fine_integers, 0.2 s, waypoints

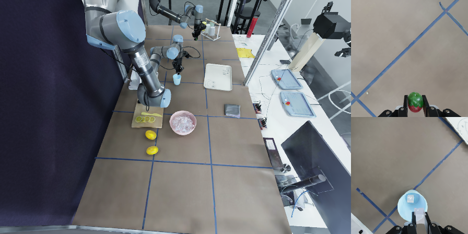R 334 -30 134, 0 0 -100, 70 -71 0, 19. L 515 630 103, -1 0 -100, -70 -72 1, 30. Camera 382 -1137 1019, -4 57 -82, 100 6 -1
33353,-3017,13419,29051,11872,-81,1909,51546,63009,10289,29072,-11808,-98,2986

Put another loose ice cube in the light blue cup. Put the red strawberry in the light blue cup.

32626,-1938,13600,29085,11767,-95,0,51529,63026,10288,29064,-11817,-87,3
